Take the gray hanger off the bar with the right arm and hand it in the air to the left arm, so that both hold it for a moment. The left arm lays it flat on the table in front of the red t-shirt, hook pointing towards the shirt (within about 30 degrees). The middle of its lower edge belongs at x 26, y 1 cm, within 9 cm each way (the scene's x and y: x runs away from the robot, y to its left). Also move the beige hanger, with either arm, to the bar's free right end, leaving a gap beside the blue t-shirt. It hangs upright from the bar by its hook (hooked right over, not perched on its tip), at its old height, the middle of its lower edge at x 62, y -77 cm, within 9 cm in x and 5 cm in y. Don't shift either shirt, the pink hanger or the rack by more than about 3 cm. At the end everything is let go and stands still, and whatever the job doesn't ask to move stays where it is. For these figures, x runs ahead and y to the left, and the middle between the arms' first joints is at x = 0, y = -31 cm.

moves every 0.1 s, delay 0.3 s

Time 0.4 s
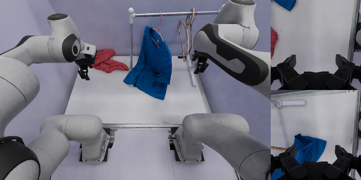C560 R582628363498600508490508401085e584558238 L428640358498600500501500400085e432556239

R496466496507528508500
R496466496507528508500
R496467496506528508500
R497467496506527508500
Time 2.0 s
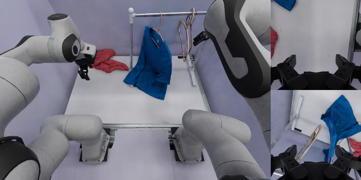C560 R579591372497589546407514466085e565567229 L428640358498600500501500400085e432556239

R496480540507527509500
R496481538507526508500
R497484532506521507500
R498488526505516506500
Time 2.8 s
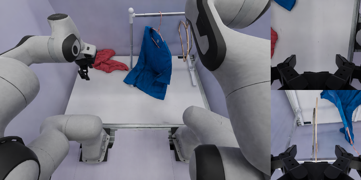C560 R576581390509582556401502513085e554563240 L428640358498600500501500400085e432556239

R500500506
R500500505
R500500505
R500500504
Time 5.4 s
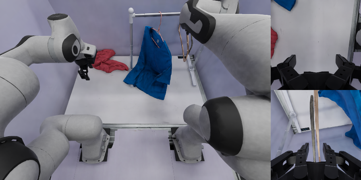C560 R581608410505588547402496517033e560552263 L428640358498600500501500400085e432556239

R504504497499498496500
R504504497499498496500
R503504497499498497500
R502503498
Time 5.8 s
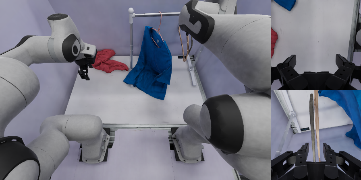C560 R581610411505588547402497517033e560551264 L428640358498600500501500400085e432556239

R502502498500499499467
R501501499500499499467
R500500499500500500472
R500499499500500500482
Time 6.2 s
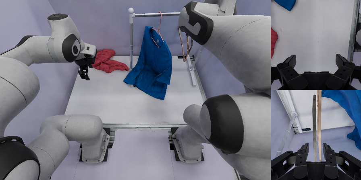C560 R582611410507588546401500516031e560551264 L428640358498600500501500400085e432556239

R500499499501500500491
R500499499501500500494
R500499499501500500494
R499498499500500500494
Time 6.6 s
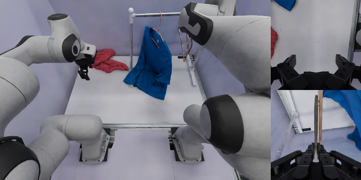C560 R582611410507588546401500515006e560551264 L428640358498600500501500400085e432556239

R499498499
hold
hold
hold
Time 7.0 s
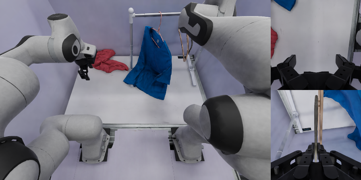C560 R582611410508588547401500515006e560552263 L428640358498600500501500400085e432556239

R500496500
R501492501
R503484501
R505477502
R506475502
R507477502
R505484502
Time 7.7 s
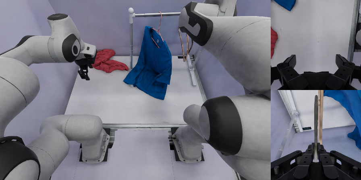C560 R582609410508588547401500515006e560552263 L428640358498600500501500400085e432556239

R504491501
R503495501
R503497501
R503498501
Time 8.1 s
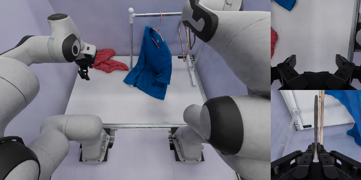C560 R583603411508587548401500515006e560552263 L428640358498600500501500400085e432556239

R503498501
R502498502
R502498503
R501499503
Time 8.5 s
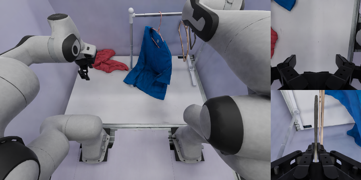C560 R584603410508588548401500515006e560552263 L428640358498600500501500400085e432556239

R500501502
hold
hold
hold
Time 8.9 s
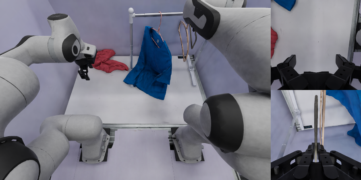C560 R584602411508588547401500515006e560551264 L428640358498600500501500400085e432556239

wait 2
R499499492
R499499484
R498499469
R497499455
R496500450
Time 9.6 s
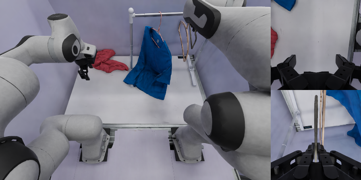C560 R584602411507588546401500515006e561551264 L428640358498600500501500400085e432556239

R493500445500499501494
R492500442499499502494
R491500441498499502494
R492501455
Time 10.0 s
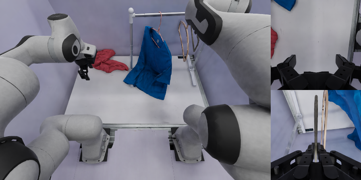C560 R585601402508589544401502515006e558554257 L428640358498600500501500400085e432556239

R492501455500499503494
R491502454499498503494
R491502449498498503494
R492502459499498503494
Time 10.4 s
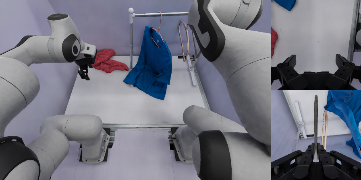C560 R584600388508591541401503514006e555560245 L428640358498600500501500400085e432556239

R492501458
R492500456500498502494
R492500450499498502494
R493500460
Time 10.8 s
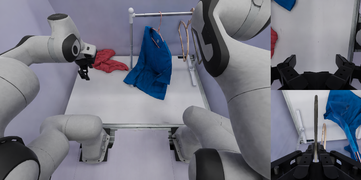C560 R583599376507592538401502513006e554565237 L428640358498600500501500400085e432556239

R494491463502499501494
R495483465504499501494
R495476463505499500494
R496481472505499500494
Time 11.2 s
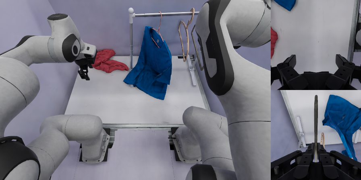C560 R581597364505593536401501512006e553572229 L428640358498600500501500400085e432556239

R484479476505495504494
R474479479504491508494
R472482484503490509494
R462491491502487513494
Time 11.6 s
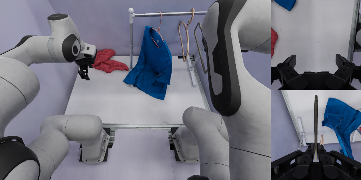C560 R580590355505592540401500512006e552578223 L428640358498600500501500400085e432556239

R455500498500484517494
R462505500499487514494
R460509503498486515494
R457511504498484517494
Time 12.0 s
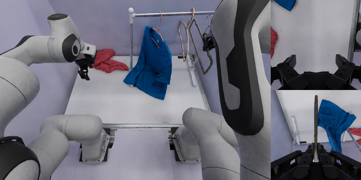C560 R573585351495591542400493502006e556580219 L428640358498600500501500400085e432556239

R464510504498487515494
R461512503497485516494
R457512504497484517494
R465510503498487515494
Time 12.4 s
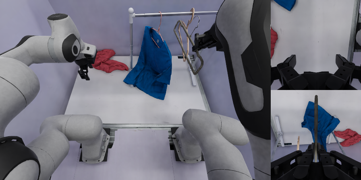C560 R562587351478590538403480489006e562578218 L428640358498600500501500400085e432556239

R462511504498486516494 L505496501502502500500
R458512505498484517494 L509492501503504499500
R465510505499487515494 L510492501503504499500
R462513506498487515494 L520484502507508498494
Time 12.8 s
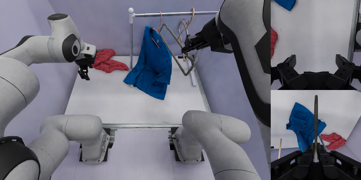C560 R551589351462587531408468477006e568575220 L428640358498600500501500400085e432556239

R460515508497486516494 L529477503510511497494
R465514507497488514494 L528478503510510496500
R465517508496488514494 L533474503512512496494
R464519509496488515494 L535473503513513495494
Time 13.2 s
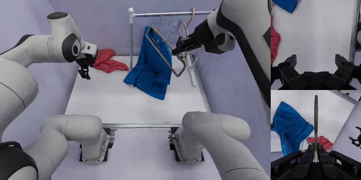C560 R541592351448582521417456466006e573571222 L431637359498600504497504400081e431557237

R465518509496489514494 L535475503512513495500
R463522509495488514494 L537473503513514495495
R462524509494487514494 L538472503513515495495
R464523509494488513494 L536474503513514495500
